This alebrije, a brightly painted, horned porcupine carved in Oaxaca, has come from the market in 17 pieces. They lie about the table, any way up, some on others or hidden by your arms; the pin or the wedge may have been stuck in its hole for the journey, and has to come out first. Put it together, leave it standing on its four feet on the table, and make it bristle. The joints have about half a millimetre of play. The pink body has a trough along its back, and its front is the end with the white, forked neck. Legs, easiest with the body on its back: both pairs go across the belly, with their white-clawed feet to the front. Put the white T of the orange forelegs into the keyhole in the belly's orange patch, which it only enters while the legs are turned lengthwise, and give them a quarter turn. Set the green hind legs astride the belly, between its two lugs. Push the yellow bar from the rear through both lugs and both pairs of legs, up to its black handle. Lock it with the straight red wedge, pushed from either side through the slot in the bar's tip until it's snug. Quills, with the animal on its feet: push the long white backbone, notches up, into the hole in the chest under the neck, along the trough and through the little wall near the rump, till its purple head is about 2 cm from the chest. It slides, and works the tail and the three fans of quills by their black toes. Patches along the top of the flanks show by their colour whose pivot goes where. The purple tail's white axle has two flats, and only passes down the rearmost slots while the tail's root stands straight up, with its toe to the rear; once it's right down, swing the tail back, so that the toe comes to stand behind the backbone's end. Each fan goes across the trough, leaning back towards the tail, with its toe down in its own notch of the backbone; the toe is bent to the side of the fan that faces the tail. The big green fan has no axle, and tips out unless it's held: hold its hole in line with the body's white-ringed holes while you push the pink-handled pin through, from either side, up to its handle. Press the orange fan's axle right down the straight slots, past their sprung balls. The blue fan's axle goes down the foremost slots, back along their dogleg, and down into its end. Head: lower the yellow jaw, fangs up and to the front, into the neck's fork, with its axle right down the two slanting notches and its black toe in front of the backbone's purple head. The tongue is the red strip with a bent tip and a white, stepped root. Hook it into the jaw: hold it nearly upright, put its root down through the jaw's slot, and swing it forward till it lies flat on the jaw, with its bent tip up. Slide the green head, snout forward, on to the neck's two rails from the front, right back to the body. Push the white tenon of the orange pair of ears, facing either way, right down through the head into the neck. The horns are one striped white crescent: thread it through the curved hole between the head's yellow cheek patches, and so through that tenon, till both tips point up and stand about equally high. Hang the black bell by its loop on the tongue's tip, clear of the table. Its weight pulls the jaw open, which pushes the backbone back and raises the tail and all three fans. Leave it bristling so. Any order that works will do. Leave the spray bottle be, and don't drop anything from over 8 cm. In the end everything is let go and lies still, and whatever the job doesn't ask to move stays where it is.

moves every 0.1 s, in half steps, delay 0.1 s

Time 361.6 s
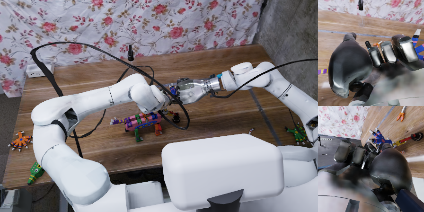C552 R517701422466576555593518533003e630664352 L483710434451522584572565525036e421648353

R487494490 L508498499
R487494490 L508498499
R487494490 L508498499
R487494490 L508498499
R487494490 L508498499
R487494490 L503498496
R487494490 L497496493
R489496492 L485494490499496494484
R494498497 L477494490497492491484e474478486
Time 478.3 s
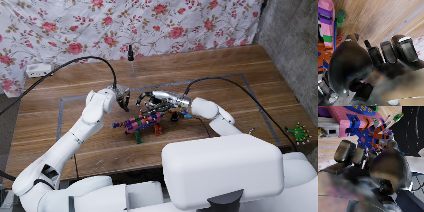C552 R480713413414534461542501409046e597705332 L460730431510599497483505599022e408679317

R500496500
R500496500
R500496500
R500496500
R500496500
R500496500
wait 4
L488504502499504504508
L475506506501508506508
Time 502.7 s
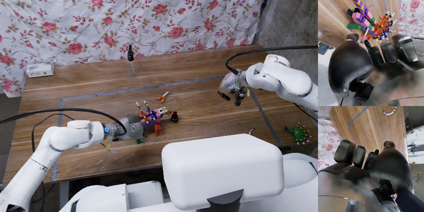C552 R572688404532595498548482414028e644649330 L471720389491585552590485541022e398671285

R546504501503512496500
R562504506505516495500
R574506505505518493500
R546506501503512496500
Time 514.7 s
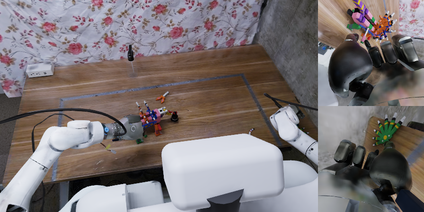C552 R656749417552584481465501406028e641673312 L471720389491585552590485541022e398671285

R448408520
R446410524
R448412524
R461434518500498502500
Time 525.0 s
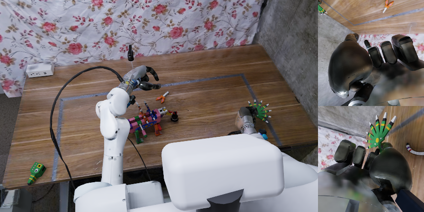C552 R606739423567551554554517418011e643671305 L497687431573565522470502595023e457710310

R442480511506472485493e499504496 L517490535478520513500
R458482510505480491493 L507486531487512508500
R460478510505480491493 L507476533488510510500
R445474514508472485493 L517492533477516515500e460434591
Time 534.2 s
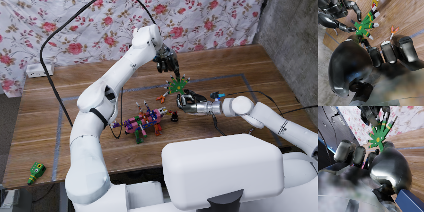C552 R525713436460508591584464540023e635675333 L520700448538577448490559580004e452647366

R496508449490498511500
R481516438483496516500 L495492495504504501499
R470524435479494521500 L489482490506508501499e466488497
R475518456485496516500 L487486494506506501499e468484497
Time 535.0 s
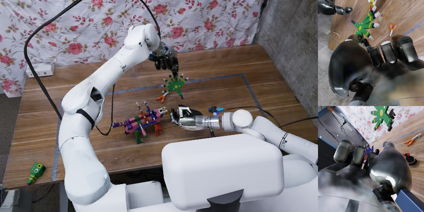C552 R517718417453517587587491549023e635678327 L516693443532582452499551586004e440646363

R468524446479496521475 L460470473520522501499
R471524451481494515500 L465474480516518500499
R471524453481494515500 L461478480516516500499e443488473
R466522448479496521500 L462476474520522501499e436488468
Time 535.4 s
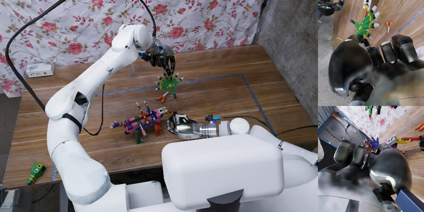C552 R511722409448521583585507552000e633683324 L511688439526587458512541591004e430646359

R471522453483496518500 L463478480518518503499
R471524451481496517500 L460478482518516501499
R466524446479494521500 L459476475520522501499
R471522453483494516500 L465482480516516500499
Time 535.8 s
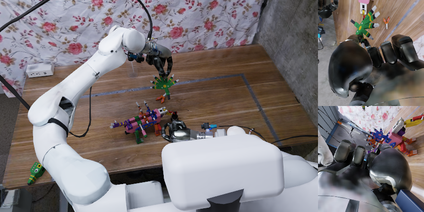C552 R505726400443524578582525552000e630688320 L505683433520592466525529592004e420645353

R471524453481496515500 L463486480516516500499
R466522448479496521500 L462484474520522501499
R469522451483496518500 L465488480516516500499
R469524455481496515500 L461490478518518501499
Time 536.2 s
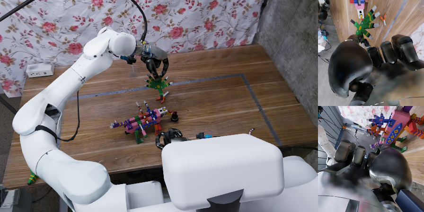C552 R498729390437526573576542550000e625694316 L499680428515596475538517591004e412645347

R463524450479494521500 L456490469524526502499
R473518463486496514500 L467494481516516502499
R475518490491498507500 L463496480514514502499
R468512509493498507500 L460494470522524501499
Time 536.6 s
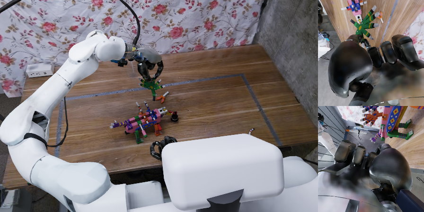C552 R493733383432528568570554547000e619699314 L493678424512598486551506586004e406645339

R465508519495498505500 L449494466526528500499
R472508526e477510533 L445500465524528500499
R482502524e487502530 L447506463524526502499
R488502514 L447508465524526502499
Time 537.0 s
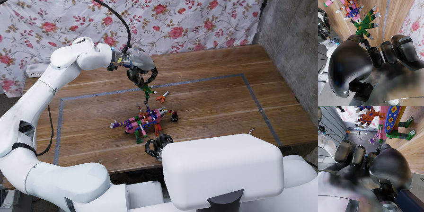C552 R487735387431528567568557546000e614702317 L485676416510599502568492573004e400645331

R493500505 L447512463524528502499e480514456
L447516463524528502499e484518459
L453526464522526499499
L455536465520524501499
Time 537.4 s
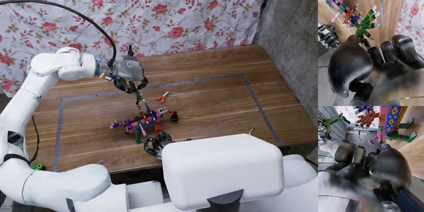C552 R486735388431527567568557546000e613702319 L476678409511598519582480554004e397646323

L468550473512516500499
Re504494513 L483560481506510499499
Re506494513 L496568489
L503564492
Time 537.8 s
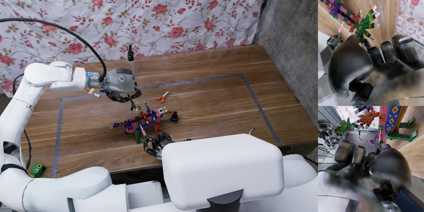C552 R486735388431527567568558546000e614702320 L470687406513595527587476543004e395650318

L507542497
L506532499
L506530503
L504530503
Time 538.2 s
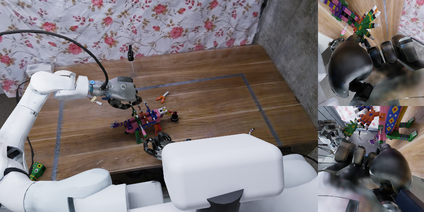C552 R486735388431527567568557546000e614702321 L471696405513596526587476542004e396654317

L504518501
L502514502
L501514504
Re504494511 L501516504
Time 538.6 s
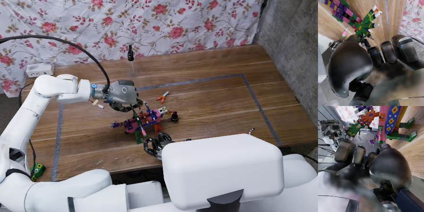C552 R486735388431527567568557546000e614701321 L471700405513596526588476542004e396656316

Re504494513 L499516504
L499512504
L499510504
L501512504
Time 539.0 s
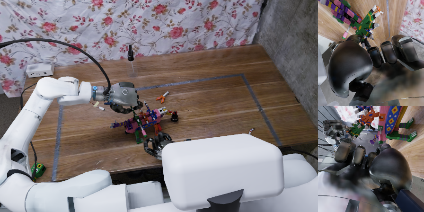C552 R486735388431527567568557546000e615701322 L471702405513596526588476542004e397657316

L500508502
Le497494495
hold
hold
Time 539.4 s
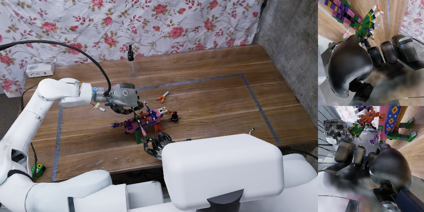C552 R486735388431527567568557546000e615701322 L472704405514596526587476542004e397657316

L497498504
hold
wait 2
L502502502504500499499
L504506503505500495499
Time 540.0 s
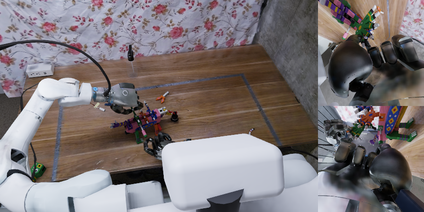C552 R486735388431527567568557546000e615701322 L472704406514595527587475542004e397657316

L504512499
L502518498
L502512500
L504512503
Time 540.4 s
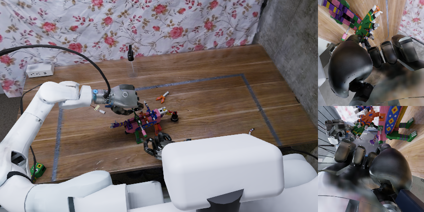C552 R486735388431527567568557546000e615701322 L472705406516595528587473542004e397658315

L506514503
L506514501
L504512499
L504512499
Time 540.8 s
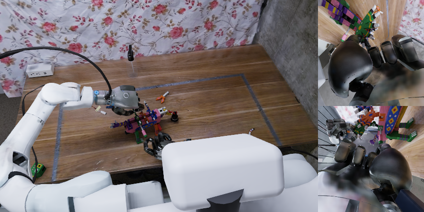C552 R486735388431527567568557546000e615701322 L473707407516595528587473542004e397659315

L502508500
L502506498
L502504498
L502504498
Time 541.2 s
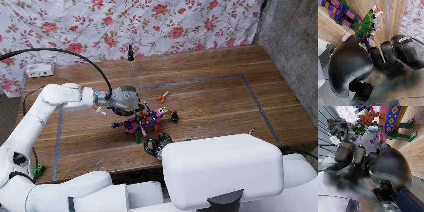C552 R486735388431527567568557546000e615701322 L473708407516595528587473542004e397660315

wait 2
L502504498500502498499
L502506498
L500510498
L500512498
L500512500
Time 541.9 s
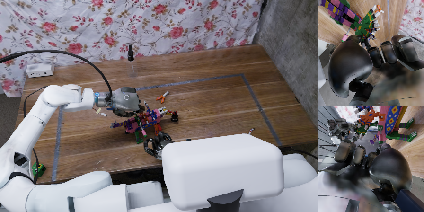C552 R486735388431527567568557546000e615701322 L473710406517594528587472541004e397660315

L500514500
L500514500
L500512500
L500510500
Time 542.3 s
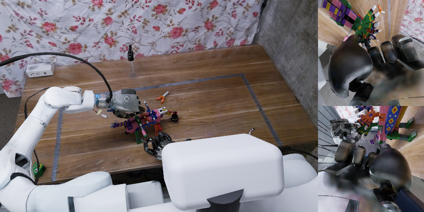C552 R486735388431527567568557546000e615701322 L473712407517594528587472541004e398661315

L500510500
L500510500
L500508500
L500506500
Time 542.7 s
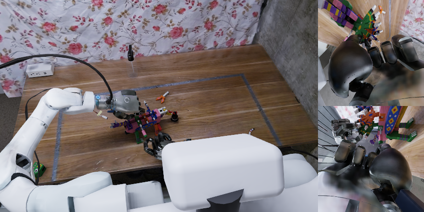C552 R486735388431527567568557546000e615701322 L473714407517594528587472541004e398662315

hold
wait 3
R497500504
R495500505
R491500509
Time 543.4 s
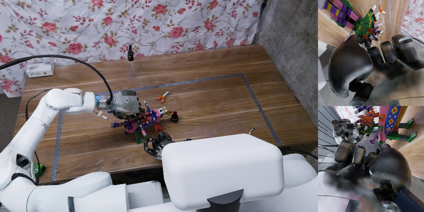C552 R486735389431527567568557546000e614701323 L473714407517594528587472541004e398662315

R486500510
R488498510
R491496509
R493496507
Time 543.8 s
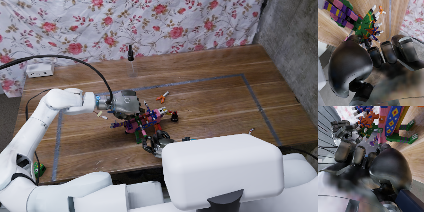C552 R484735391431527567568557546000e613701324 L473714407517594528587472541004e398662315

R493496509
R494496511
R494494511
R496494514 L503498496
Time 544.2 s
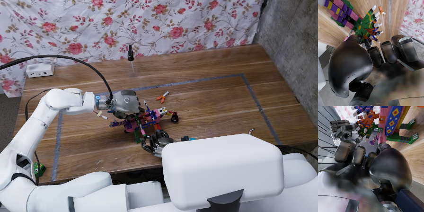C552 R483735392431528567568557547000e612701325 L473714407516594529587472541004e398662315

R496492516 L503498496
R496494516e497496518 L503498496
R496494516e499494518 L503498496
R500494514 L503498494
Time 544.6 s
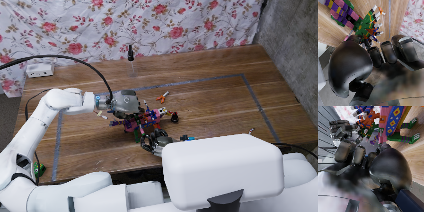C552 R482734392430528566567558547000e612701326 L473714407516594529587472542004e398662315

R502494514 L505498495
R502496512 L505498495
R502496512 L505498495
R502496512 L505498495
R502496512 L505498495
R502496510 L505498495
R502496510 L505498495
R501496506 L503498496501504496499
R502498502 L498498498499506496499
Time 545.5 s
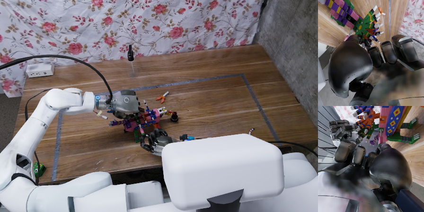C552 R482734393430528566567557547000e612701327 L472714407516594529587472541004e398662315

R502500498 L498498500497506495499
R501502494500498500500 L495498505498506498499
R501502494 L497498506
L499498504
